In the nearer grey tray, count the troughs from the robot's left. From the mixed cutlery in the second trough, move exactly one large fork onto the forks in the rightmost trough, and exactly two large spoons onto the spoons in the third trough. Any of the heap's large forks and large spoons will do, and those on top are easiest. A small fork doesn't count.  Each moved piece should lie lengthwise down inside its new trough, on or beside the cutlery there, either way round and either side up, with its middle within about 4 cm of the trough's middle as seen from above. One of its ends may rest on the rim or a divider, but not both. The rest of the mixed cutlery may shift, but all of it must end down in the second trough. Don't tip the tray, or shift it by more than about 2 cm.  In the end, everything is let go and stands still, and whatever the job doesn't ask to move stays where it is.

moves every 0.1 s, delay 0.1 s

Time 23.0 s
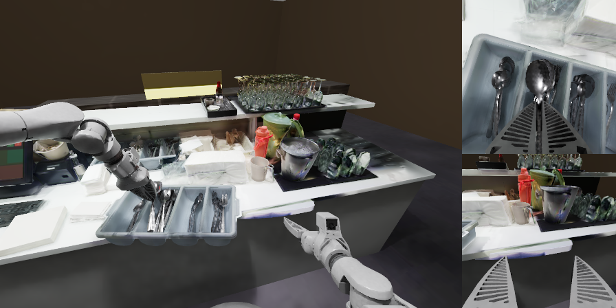C530 R563645376503539592600497498119e551603215 L417637390516594529597479515008e388519300 E500530

hold
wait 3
L507496501499502500500
L514492503498504501500
L526488506496507503500
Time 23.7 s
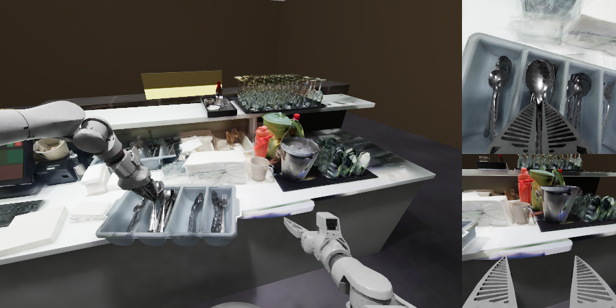C530 R563645376503539592600497498119e551603215 L420636390517594528597478513008e390518301 E500530

L537487507495509504500
L549494508496510504500
L554502507496509504500
L550519504497507503500
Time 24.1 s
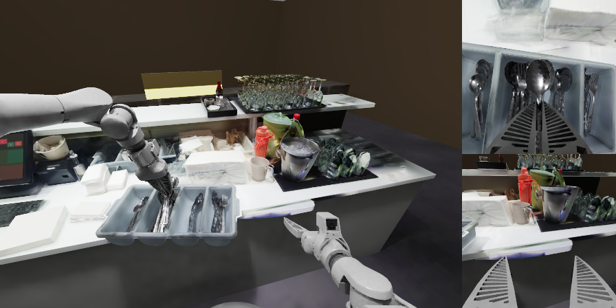C530 R563645376503539592600497498119e551603215 L438632393516597519599483502008e401517312 E500530

L544532503497506503500e531519525
L525543502498503502500
L510550498
L501540498
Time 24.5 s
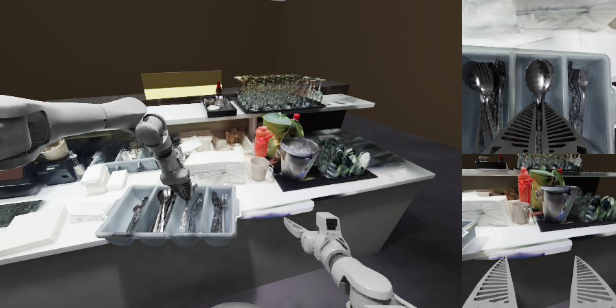C530 R563645376503539592600497498119e551603215 L451645394516597516599485496008e411523320 E500530

L499528499
L497518501
L496514501
L496509502500499501511
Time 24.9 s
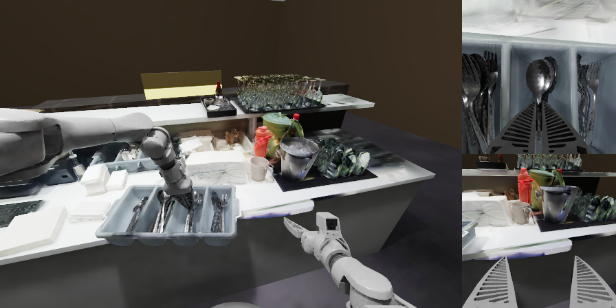C530 R563645376503539592600497498119e551603215 L451652394516598516599485497007e413527321 E500530

L497505501500499501511
L497503501501500501508
L497503501
L496503501
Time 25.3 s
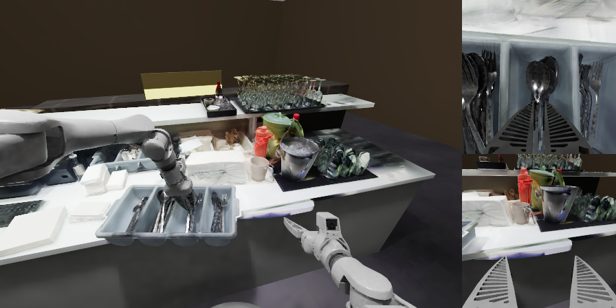C530 R563645376503539592600497498119e551603215 L451653394515598516599485497017e413528322 E500530

L496502501
L497502501
L497502501
L497502501
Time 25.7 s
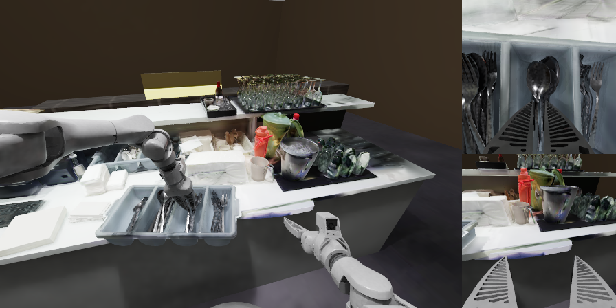C530 R563645376503539592600497498119e551603215 L451654394515598516599485497017e413528322 E500530

L497501501
L497501501
L497501500
L497501500
L497501501
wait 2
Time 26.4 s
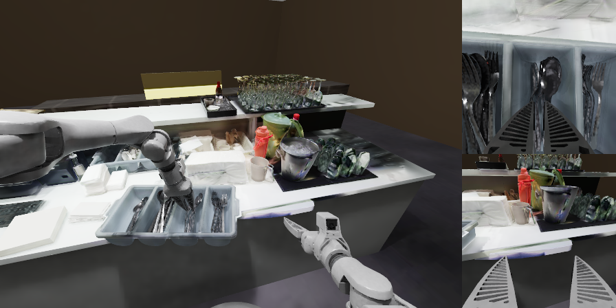C530 R563645376503539592600497498119e551603215 L450654394515598516599486497017e413528322 E500530

hold
hold
L499492498
L498483496
L496464494
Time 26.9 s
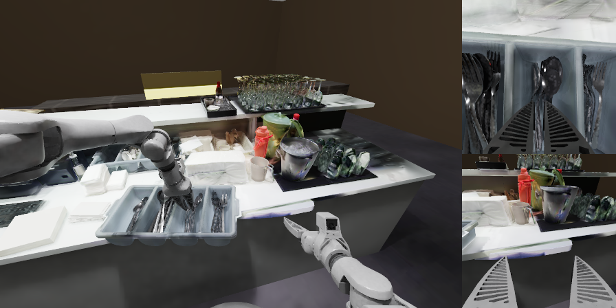C530 R563645376503539592600497498119e551603215 L449653394514598516599486497017e412527321 E500530

L494450493
L492443494
L492444494
L494456496
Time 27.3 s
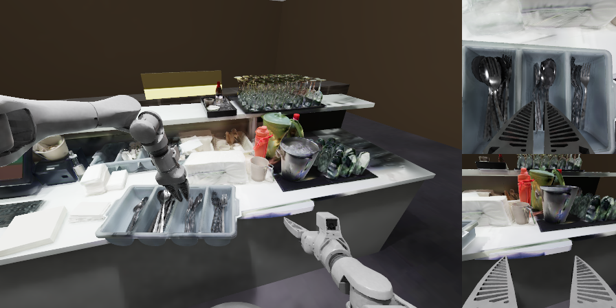C530 R563645376503539592600497498119e551603215 L447635391514598516599486497017e406519316 E500530

L496469497
L499485497
L501493498
L502498498
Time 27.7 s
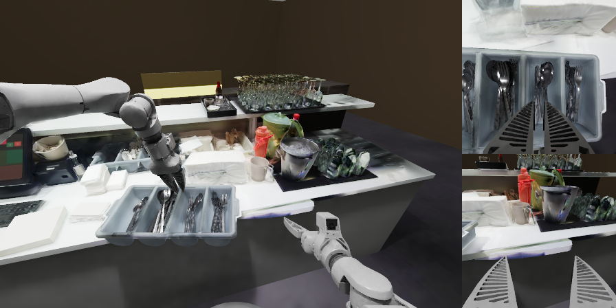C530 R563645376503539592600497498119e551603215 L445625390514598517599486497017e403514313 E500530

L502498498
L502499498
L502499498
L501499499
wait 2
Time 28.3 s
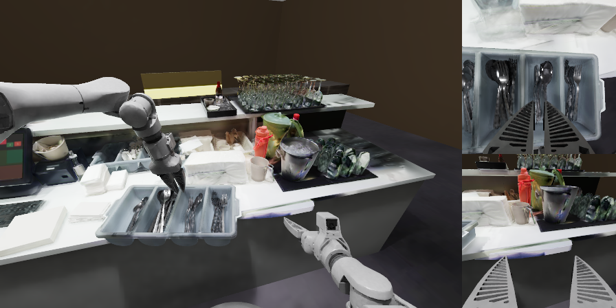C530 R563645376503539592600497498119e551603215 L445625390515598516599486497017e403514313 E500530

hold
hold
hold
hold
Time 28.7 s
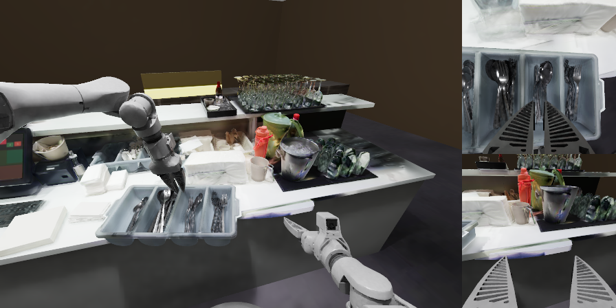C530 R563645376503539592600497498119e551603215 L445625390515598516599486497017e403513313 E500530

hold
hold
hold
hold
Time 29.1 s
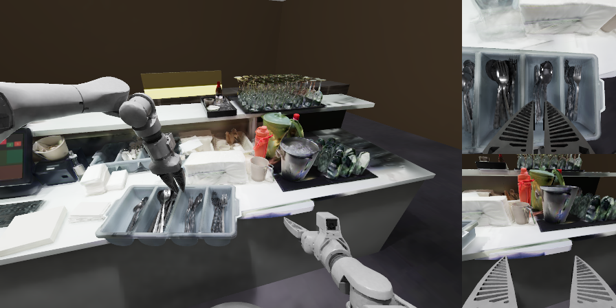C530 R563645376503539592600497498119e551603215 L445625390515598516599486497017e403513313 E500530

hold
hold
hold
hold
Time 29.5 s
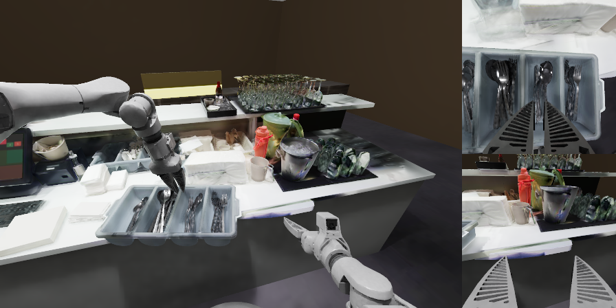C530 R563645376503539592600497498119e551603215 L445625390515598516599486497017e403513313 E500530

done
